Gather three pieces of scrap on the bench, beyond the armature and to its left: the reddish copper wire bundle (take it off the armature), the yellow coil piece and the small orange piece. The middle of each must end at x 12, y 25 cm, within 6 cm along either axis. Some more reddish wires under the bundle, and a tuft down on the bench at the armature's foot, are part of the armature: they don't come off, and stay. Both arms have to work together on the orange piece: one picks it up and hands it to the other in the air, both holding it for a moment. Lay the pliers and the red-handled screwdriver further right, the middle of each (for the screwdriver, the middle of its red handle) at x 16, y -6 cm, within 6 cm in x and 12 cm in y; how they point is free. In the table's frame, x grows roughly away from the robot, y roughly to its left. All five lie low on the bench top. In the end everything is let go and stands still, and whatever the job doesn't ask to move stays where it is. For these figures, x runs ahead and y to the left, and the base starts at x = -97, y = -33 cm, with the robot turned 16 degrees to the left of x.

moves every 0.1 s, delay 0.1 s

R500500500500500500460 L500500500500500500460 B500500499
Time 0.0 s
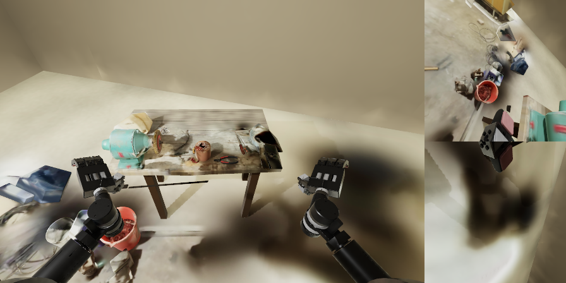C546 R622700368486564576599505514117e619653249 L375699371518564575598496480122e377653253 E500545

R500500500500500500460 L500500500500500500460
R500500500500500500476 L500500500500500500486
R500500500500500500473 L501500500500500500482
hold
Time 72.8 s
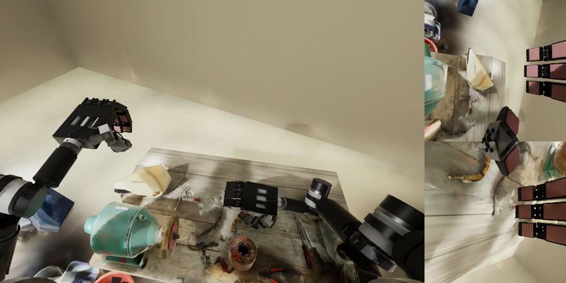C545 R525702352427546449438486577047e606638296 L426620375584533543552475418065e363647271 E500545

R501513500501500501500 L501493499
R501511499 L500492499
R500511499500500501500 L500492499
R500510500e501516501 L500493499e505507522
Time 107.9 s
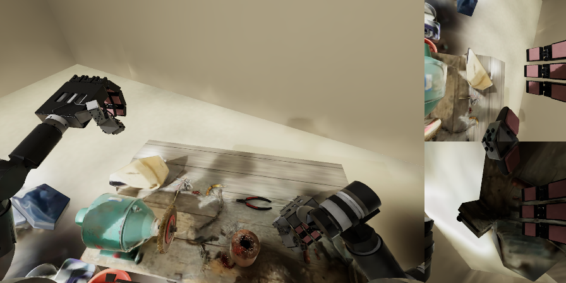C545 R578687315472593476585536539056e613651268 L422600376584533542551475418065e361637287 E500545

R491505503511513495500e477506486
R492502503511511496500e479504487
R492500503511509496500e482504487
R493498503510508497500e483503489
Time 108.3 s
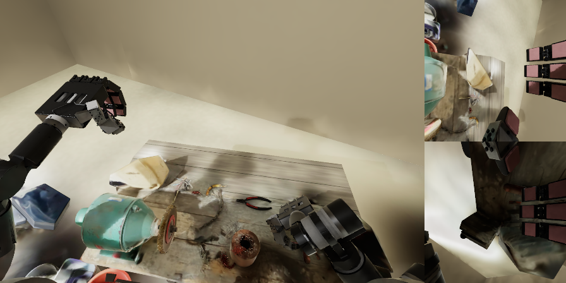C545 R575688317476597498593524528056e604653262 L422600376584533542551475418065e361637287 E500545

R494497502509506498500e487502491
R496497501507505498500e491501493
R498498501503503499500e494501496
Re498500498
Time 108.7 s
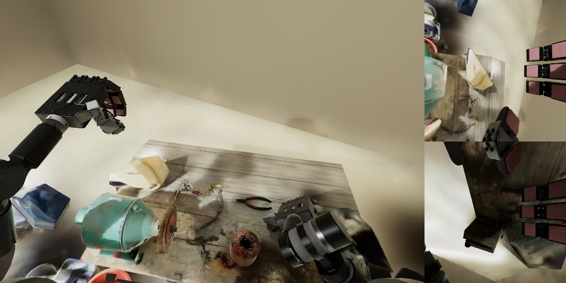C545 R573687317478597510595519523056e600653259 L422600376584533543551475418065e361637287 E500545

hold
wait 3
R503503499502501498500e500501496
R511511498505505494500e500503489
R520517497508509490500e498504482
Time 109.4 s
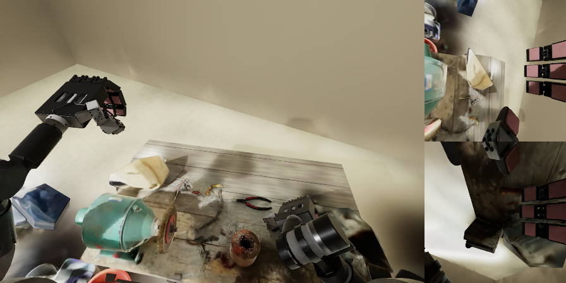C545 R575689317483597515597514520056e599654256 L422600376584533543551475418065e361637287 E500545

R524517496510509488500e498504477
R523514496512506487500e499504476
R519509497511503488500e499503479
R511504497506501492500e499502487
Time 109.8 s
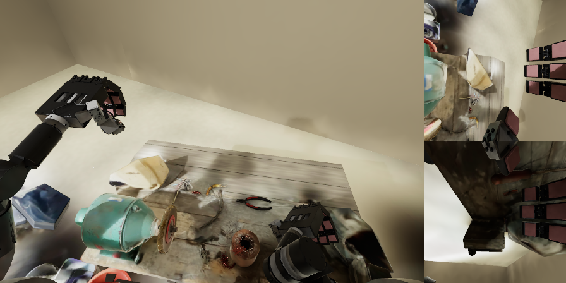C545 R585695316504594533599493510056e599655248 L422600376584533543551475418065e361637287 E500545

R503501498502500497500e500501495
hold
hold
hold
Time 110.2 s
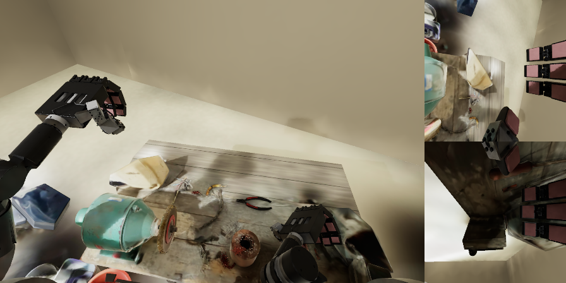C545 R586695316506594534599490510056e598656245 L422600376584533543551475418065e361637287 E500545

hold
R500506500
R500512500
R501510499
R501510499
R500513500
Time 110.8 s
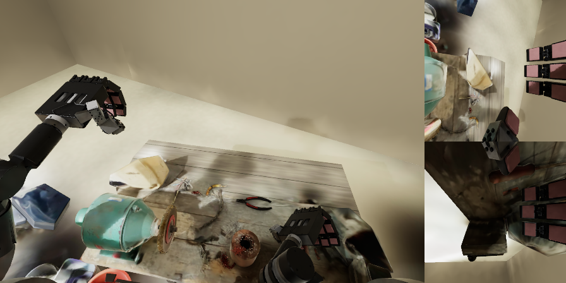C545 R586700316506594535599490510056e599656245 L422600376584533543551475418065e361637287 E500545

R500509500
R502508499
R503511499
R503509499
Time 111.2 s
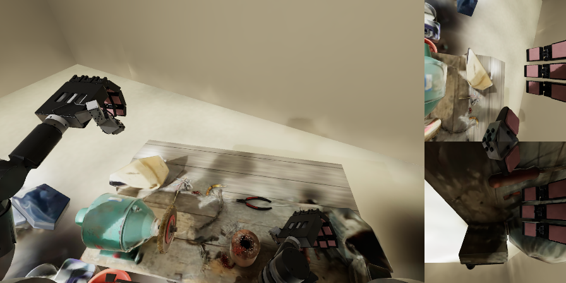C545 R587704316506594534599489510056e599656245 L422600376584533543551475418065e361637287 E500545

R501505499500500501491
R500503500500500501491
R501501500500500500492
R500500500500500500490
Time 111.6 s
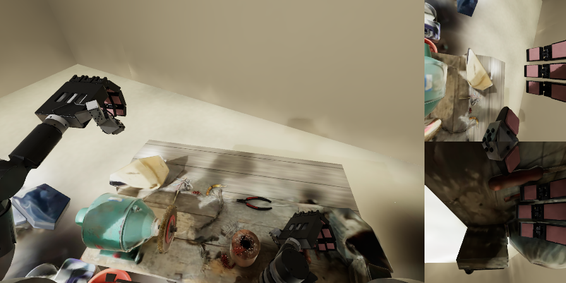C545 R587706316506594534599490510037e599656244 L422600376584533543551475418065e361637287 E500545

R500500500500500500492
R500500500500500500492
hold
hold
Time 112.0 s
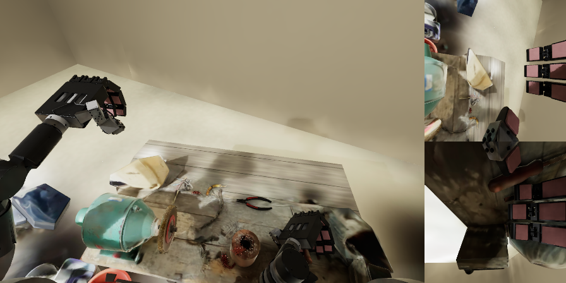C545 R587706315505594534599490510028e600656244 L422600376584533543551475418065e361637287 E500545

hold
R500501500500500500491
R500501500500500500491
hold
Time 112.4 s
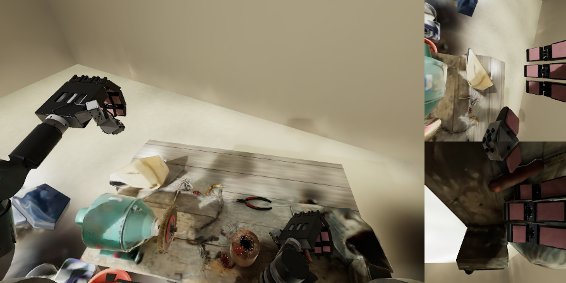C545 R587706315506594534599490510019e600656244 L422600376584533543551475418065e361637287 E500545

R500500500
R500496500
R500493500
R497491501
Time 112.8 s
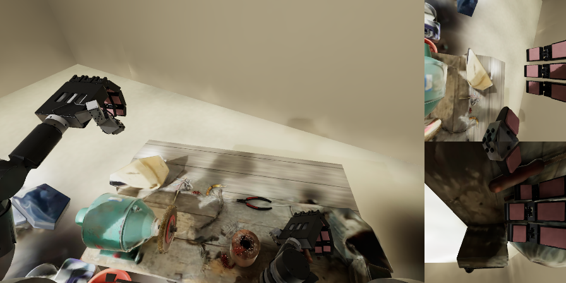C545 R587704315505594534599490510019e599656245 L422600376584533543551475418065e361637287 E500545

R495489501
R494488502
R494488502
R493488501
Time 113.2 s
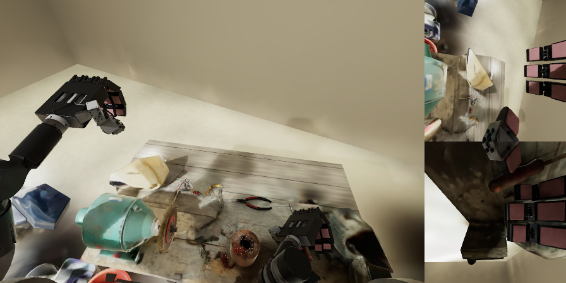C545 R585699316506594534599490510019e598656245 L422600376584533543551475418065e361637287 E500545

R494490501
R498496501
hold
hold
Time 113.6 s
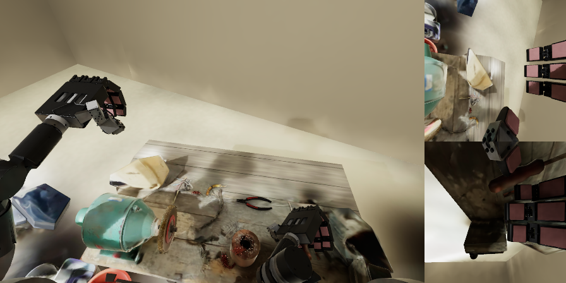C545 R583697316506594534599490510019e598655246 L422600376584533543551475418065e361637287 E500545

hold
R500500504500498500500e502500501
R501502513499492499500e511501503
R502504523498485499500e523502506
R502504531498479499500e533501507
R499503534499475499500e540500507
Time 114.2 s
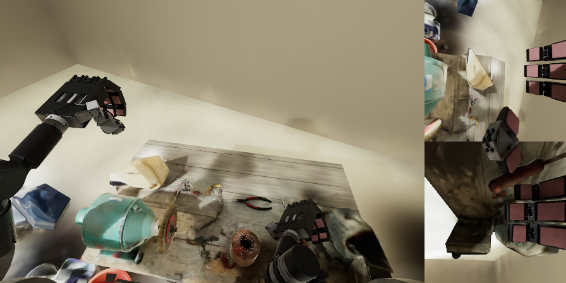C545 R583698326499595532594490533019e606656248 L422600376584533543551475418065e361637287 E500545

R495501533499473499500e544498507
R492499528499472499500e546495507
R489496521500472500500e546493505
R487494514501474500500e542491503
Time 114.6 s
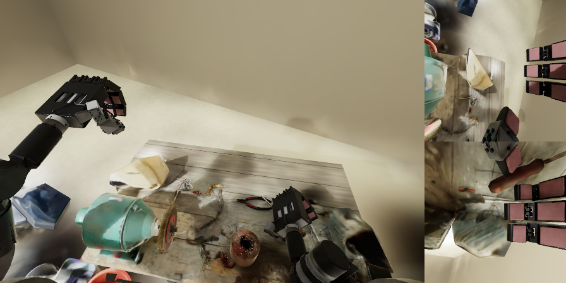C545 R578698338486595528570490570019e624654250 L422600376584533543551475418065e361637287 E500545

R488494508502479500500e535491502
R490494503501484500500e526493501
R495496500500491500500e515495501
Re505498501
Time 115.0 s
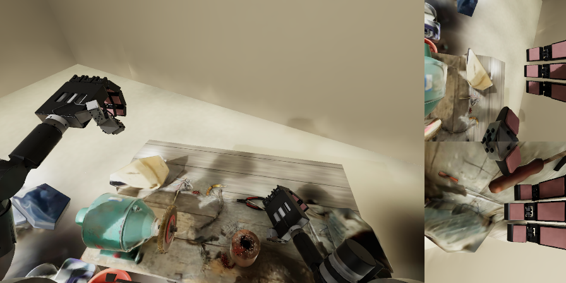C545 R574695340479595525551489585019e636651251 L422600377584533543551475418065e361637287 E500545

hold
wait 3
R499502501500498500500e503499500
R499505504500492499500e513495502
R499508506500486498500e525490505
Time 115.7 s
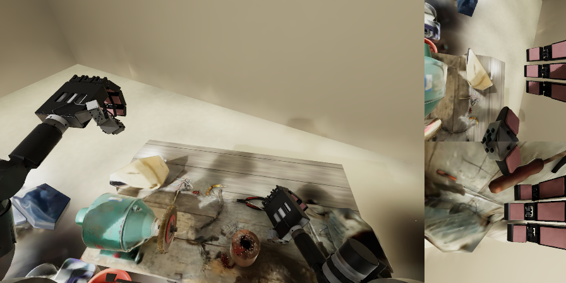C545 R573696341478595523545489589019e641649252 L422600377584533543551475418065e361637287 E500545

R501509506499483499500e532485506
R504507504499482500500e536482505
R506504503500484502500e536480503
R507501501500487503500e532481502
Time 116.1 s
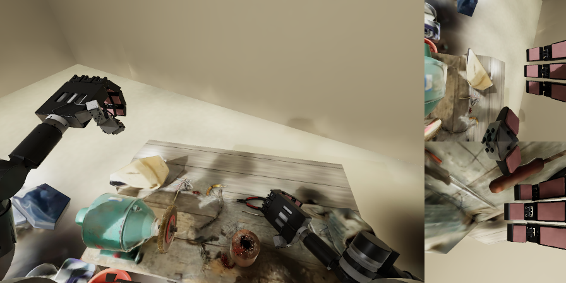C545 R573699342471594516519490598019e654643253 L422600377584533542551475418065e361637287 E500545

R507498500500490502500e525484501
R506498500500494501500e515490500
R503499501e506496499
R501500500
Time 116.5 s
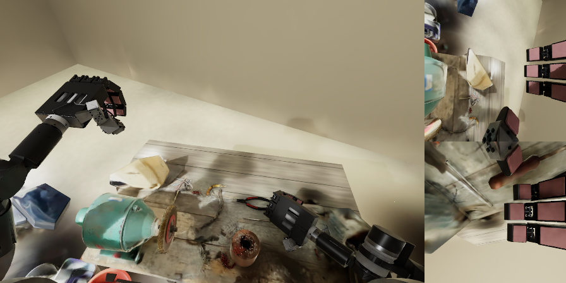C545 R575698342468594513510490599019e662638253 L422600377584533542551475418065e361637287 E500545

hold
hold
hold
hold
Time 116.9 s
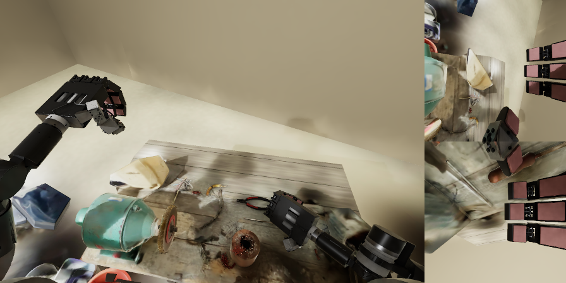C545 R575698342468594513510490599019e662638253 L422600377584533542551475418065e361637287 E500545

R500500500500500500540
R500500500500500500540
R500500500500500500540
R500500500500500500540
